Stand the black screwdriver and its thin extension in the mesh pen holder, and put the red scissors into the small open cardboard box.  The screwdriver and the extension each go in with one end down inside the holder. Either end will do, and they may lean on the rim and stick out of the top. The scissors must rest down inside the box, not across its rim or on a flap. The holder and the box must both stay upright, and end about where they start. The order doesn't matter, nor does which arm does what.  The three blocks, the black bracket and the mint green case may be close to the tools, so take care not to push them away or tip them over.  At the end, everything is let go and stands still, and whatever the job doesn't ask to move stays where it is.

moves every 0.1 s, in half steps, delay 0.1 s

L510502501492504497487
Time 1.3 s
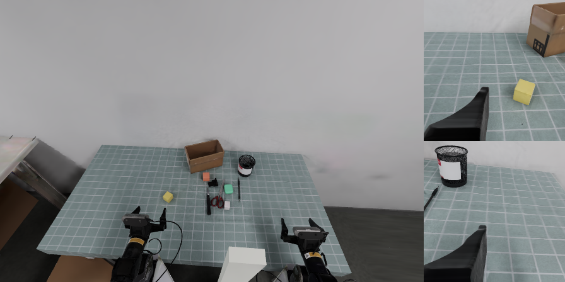C546 R591687324504532595600490499100 L446688333505531595600499494100

L520504503484510493487
L545508507463520488481
L565508512449526483487
L583512517437528486481
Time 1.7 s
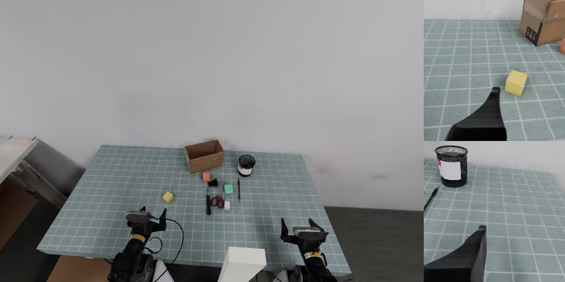C546 R591687324504532595600490499100 L448690333510540591599497490081

L595516520433528488487
L610522527430524496481
L620526533430522502487
L631532540437518514481
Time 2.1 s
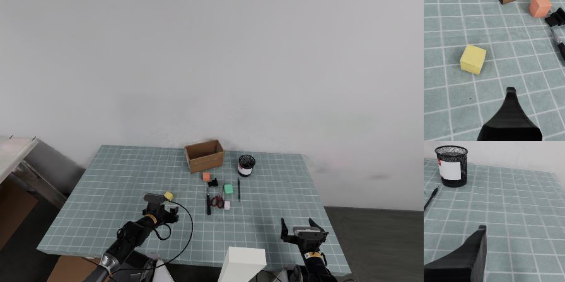C546 R591687324504532595600490499100 L466693337528573562596484475053

L639538543443516520487
L645544545453508521481
L643546547463504524487
L639548547476500526493
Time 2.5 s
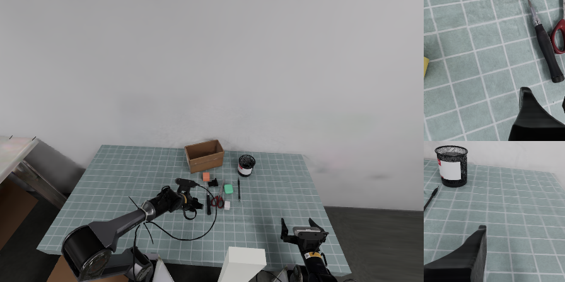C546 R591687324504532595600490499100 L486699343525590536595485472031

L633546546484498525500
L606538535491498521500
L580530527495496514500
L543516513499496508500
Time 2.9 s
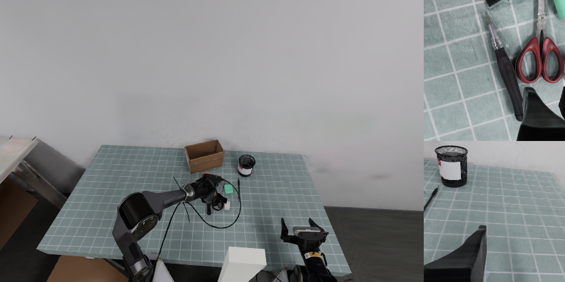C546 R591687324504532595600490499100 L508707351513596525596494472025

L518508507
L506502502
hold
hold
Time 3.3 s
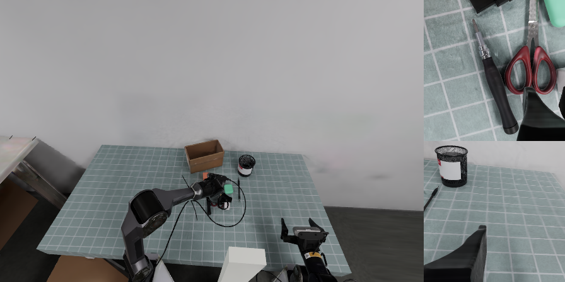C546 R591687324504532595600490499100 L513709353510597524596497473025

hold
hold
hold
hold
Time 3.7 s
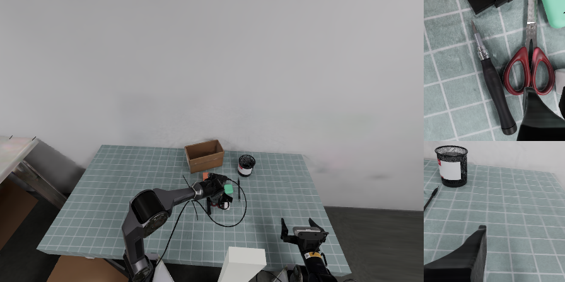C546 R591687324504532595600490499100 L514709353509596524596497474025

hold
hold
L502522504
L504542508
L505558512500502502500
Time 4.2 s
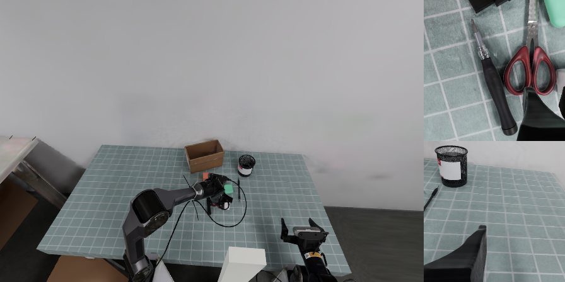C546 R591687324504532595600490499100 L514709353509597524596498474025

L507564514
L503556512
L501546512
L499530510
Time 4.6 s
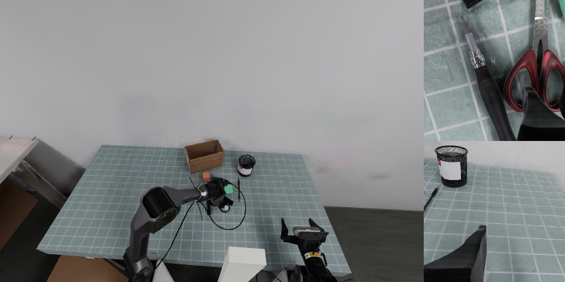C546 R591687324504532595600490499100 L515718354507597524596499472025

L499522508
L496512506
L496508504
L494506504
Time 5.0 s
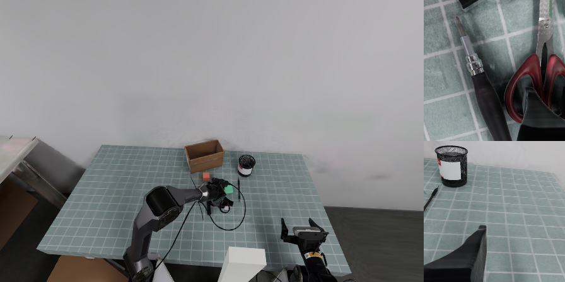C546 R591687324504532595600490499100 L515722355508597524596499472025

L494506504
L494506502
L494506502
L496506502
L496506500
L496506498
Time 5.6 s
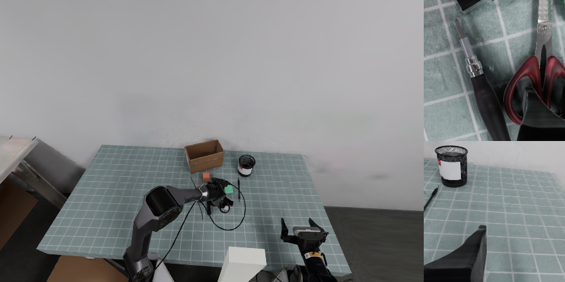C546 R591687324504532595600490499100 L516722356509597525596499472025

L496506498
L496506498
L496506498
L496504498
L496504498
L496504498
L496504498
L496504498498500500475
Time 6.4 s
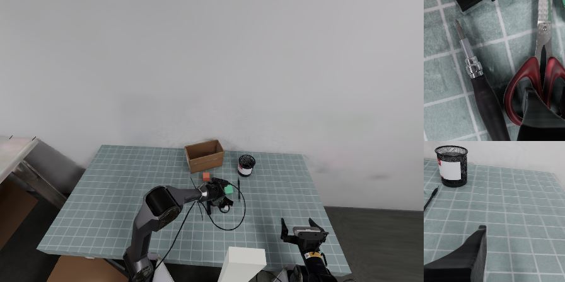C546 R591687324504532595600490499100 L516722356509596525596498472025

L496504498498500500475
L500504496498500500484
L500504496498500502484
L500488494498500502484
L498472492
L494448494500496500490
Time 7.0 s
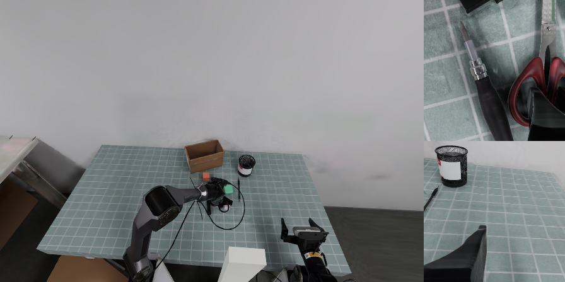C546 R591687324504532595600490499100 L515722356509596525596498472016

L496422500500494496490
L501414510503490492490
L507414520507488488490
L509434517507492490490
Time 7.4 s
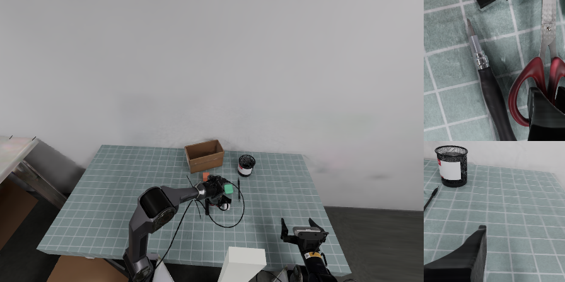C546 R591687324504532595600490499100 L513717355506597523597499475016

L511450513505494492490
L513462509503496492490
L513464509503496492490
L513464509505498492490
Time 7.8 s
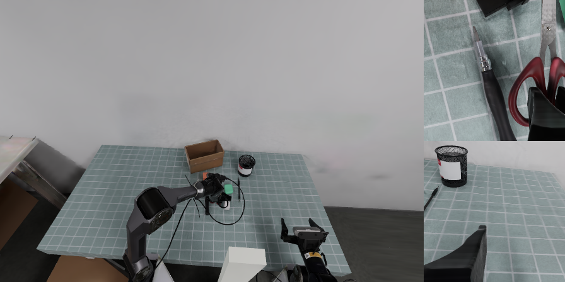C546 R591687324504532595600490499100 L512713356507597524597498478016

L513464509506498494490
L510470507504498496490
L508482503
L504492500
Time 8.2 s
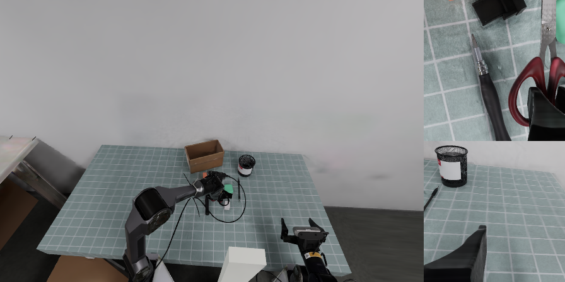C546 R591687324504532595600490499100 L513710358509596526598496479016

hold
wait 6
L501480512504492494490
L502460526505484488490
L499420550506466476490
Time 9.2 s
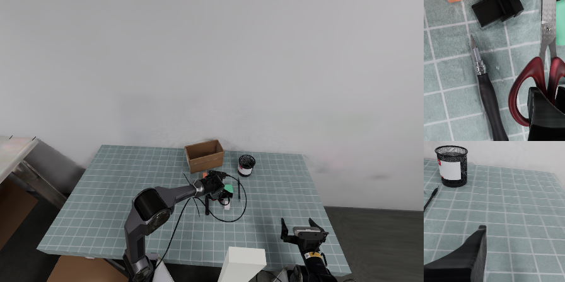C546 R591687324504532595600490499100 L514708358510596527598495480016

L496390572508450465490
L488374589505430454490
L482370597501418446490
L476378600490408436490
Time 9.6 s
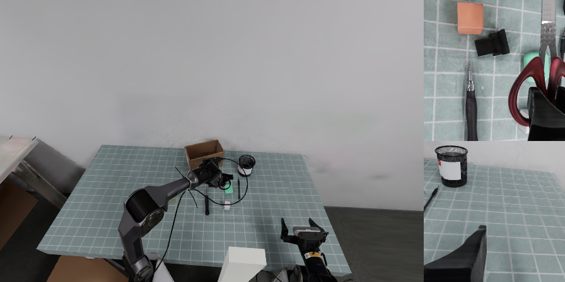C546 R591687324504532595600490499100 L515690369521591535596475508016

L474386600484402431490
L472396598477402425490
L472406598473404424490
L470424600469408420490
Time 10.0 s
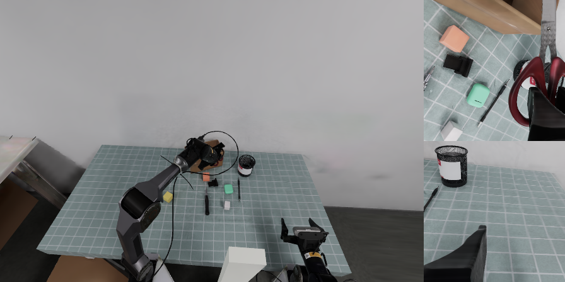C546 R591687324504532595600490499100 L512669387534583545560444557016

L470434602465410418490
L472456598463420424490
L472474594464430430490
L477516578467450452490
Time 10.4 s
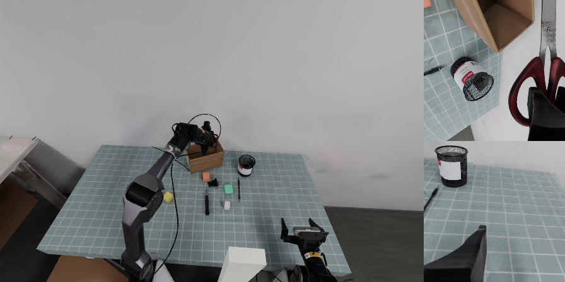C546 R591687324504532595600490499100 L508657401544574551505442581016

L480550563470466468490
L487586547473482488490
L490606539476492499490
L490612535478498507490
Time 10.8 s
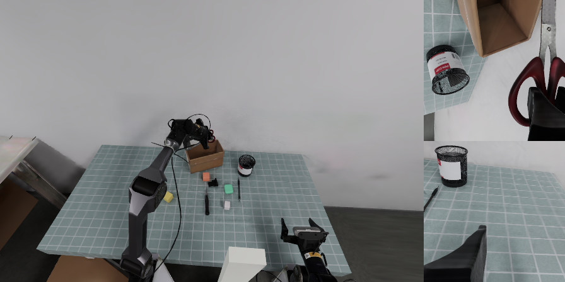C546 R591687324504532595600490499100 L505663412547573549473460587016

L488614535481500509490
L488614535481500509490
L486614535481500509490
L486604531482500507490
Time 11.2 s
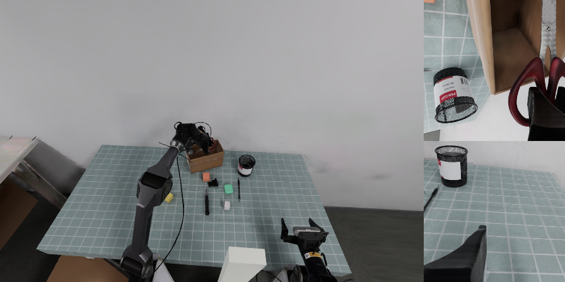C546 R591687324504532595600490499100 L505680417544580540474469591016

L486592525484500507490
L487570519488500507490
L487554515490500505490
L487534511494500504490
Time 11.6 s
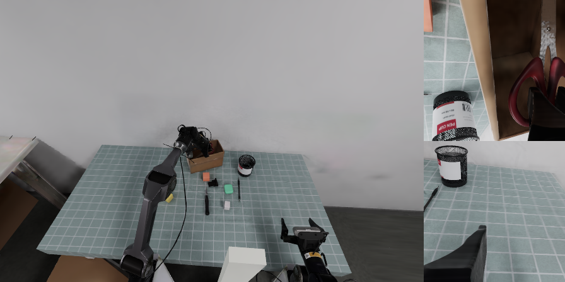C546 R591687324504532595600490499100 L504693420542584533475476594016

L487522509
L488514507
L488514505
L488514505
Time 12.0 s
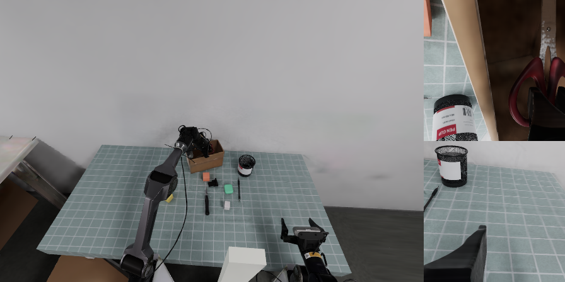C546 R591687324504532595600490499100 L505695420542585532476477594016

L486516505
L488514505498498502514
L492510502500500502508
L496506502500500502505
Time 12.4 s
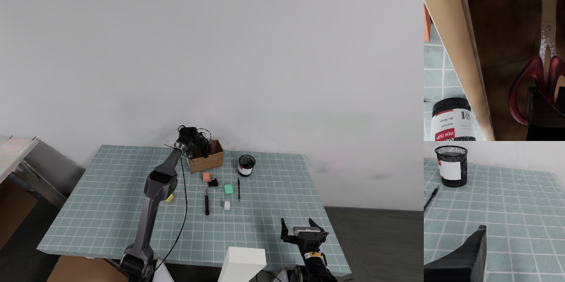C546 R591687324504532595600490499100 L503696421541585532475477594021

L498504500
L500504500
hold
hold
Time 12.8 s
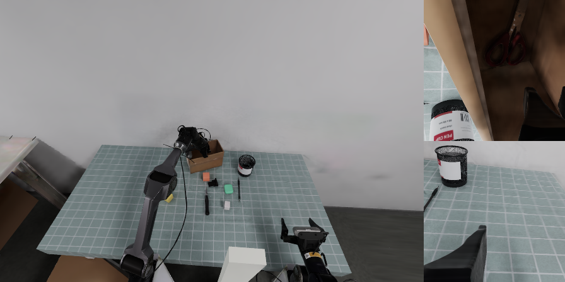C546 R591687324504532595600490499100 L503696421541586532475477594024

hold
L492484493
L483464485
L479434491517516509500
L478406499533532518500
L493410490546560535500
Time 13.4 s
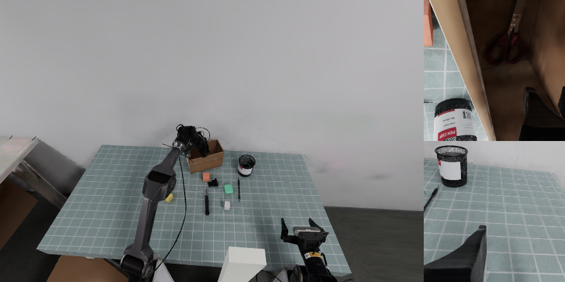C546 R591687324504532595600490499100 L501694420540586532477476594024

L507422480551580549500
L522444463550594557500
L539464447544604561500
L546484439538608564500
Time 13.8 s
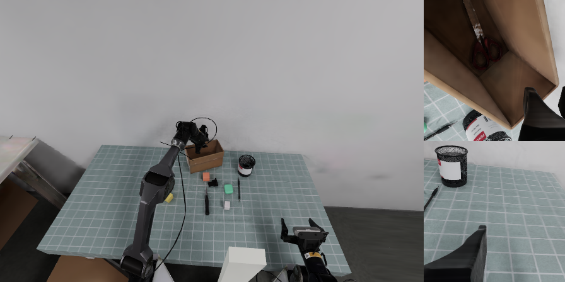C546 R591687324504532595600490499100 L500682419535585540520451585024

L548492439536610564500
L546502437534610562506
L546506437532612562506
L546510437530614560509
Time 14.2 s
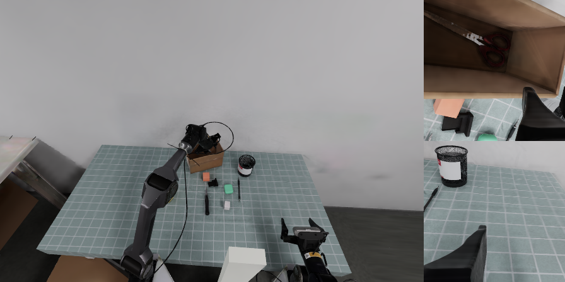C546 R591687324504532595600490499100 L508683409529589536583458537027

L546512437528614558507
L546516435526614557509
L544520435524616557506
L544522437523616555509
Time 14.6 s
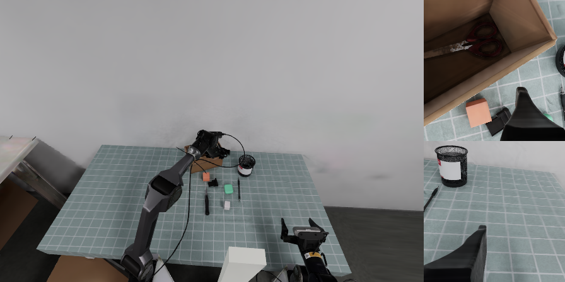C546 R591687324504532595600490499100 L515687399522592532595487472039

L544522437521618553507
L544522437521618551510
L544522437521618551507
L542526437519618551509
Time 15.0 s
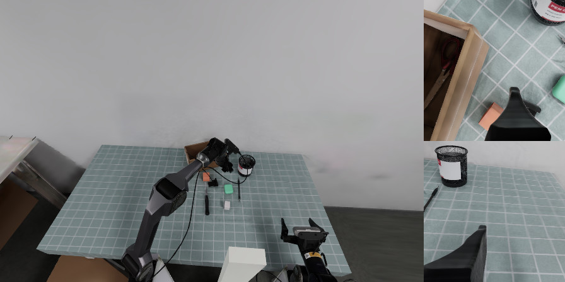C546 R591687324504532595600490499100 L522693390515594529556516419051

L544524439519618549506
L544524439517620547500
L544530439515620547500
L544534439515620545500
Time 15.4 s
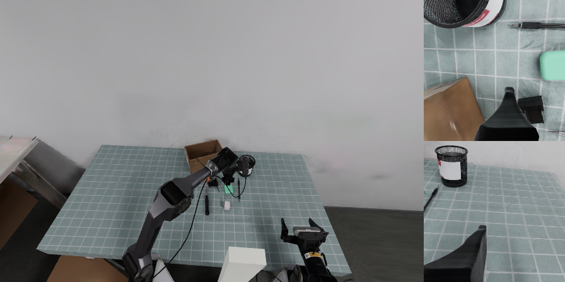C546 R591687324504532595600490499100 L528697380509595529487530406058

L544538441513620545500
L544538441513620545500
L544538439513622547500
L542536439513620545500
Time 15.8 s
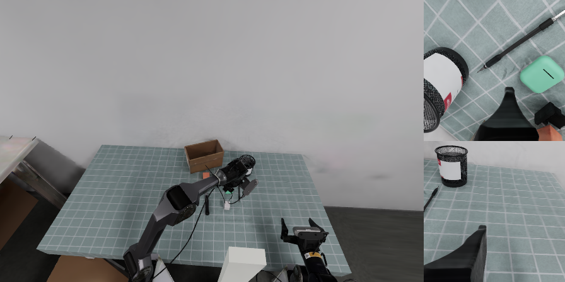C546 R591687324504532595600490499100 L535703371505595530425524439058

L540536441513616545500
L531528454510592535500
L524522464508570528500
L515512479503540514500
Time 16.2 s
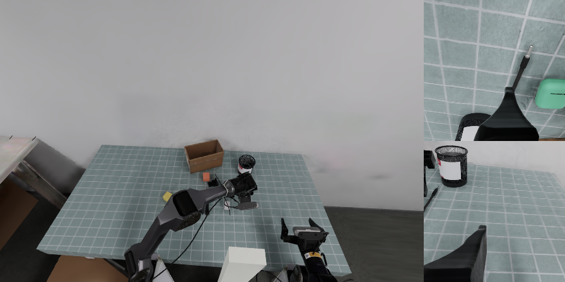C546 R591687324504532595600490499100 L541708362503595533400505494058

L509506487502520506500
L505504492500508502500
L504502494
L504502494
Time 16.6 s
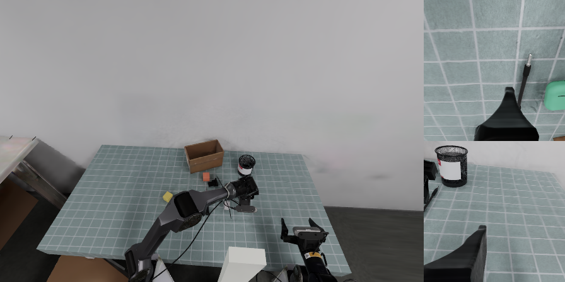C546 R591687324504532595600490499100 L542709361503594533400501506058

L504502494
L504502494
L502502496
L502502498
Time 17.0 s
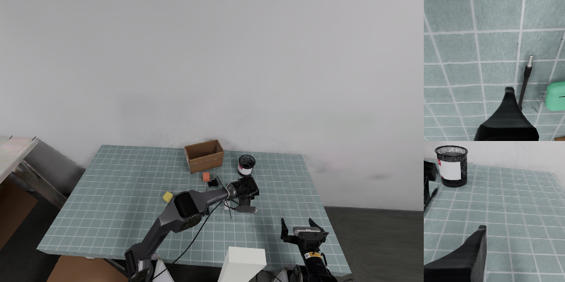C546 R591687324504532595600490499100 L542709361503594533400501507058

hold
hold
L502520506500500500471
L505540514500500500471
L503556520500498500484
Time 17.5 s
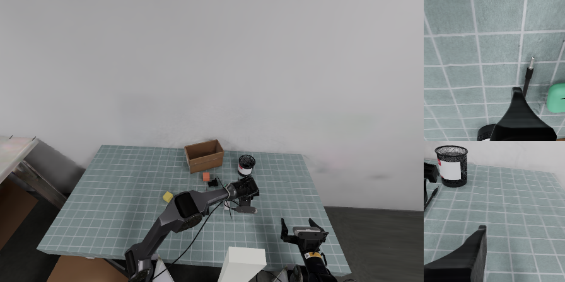C546 R591687324504532595600490499100 L543710361503594533400501507039

L499560524
L498550524
L498540524
L497524518
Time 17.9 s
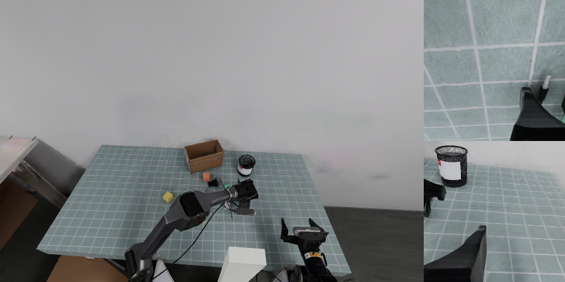C546 R591687324504532595600490499100 L543720363503595532400500509030

L495516514
L495510512
L495508510
L493510508
